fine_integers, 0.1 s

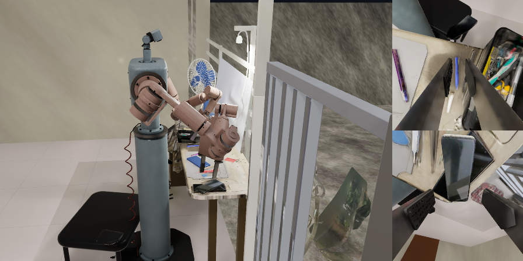R 271 -256 92, -14 -10 -98, 58 -81 0, 78. L 260 299 69, -50 3 -86, -15 98 12, 20. Camera 1 -1767 875, 13 93 -34, 99 -14 0
27095,-25624,9240,29315,9370,-2593,7780,26023,29942,6902,2359,-26046,-1107,2038

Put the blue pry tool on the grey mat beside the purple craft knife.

27078,-25623,9239,29312,9375,-2596,7846,25814,29951,6379,2343,-26042,-1065,2096
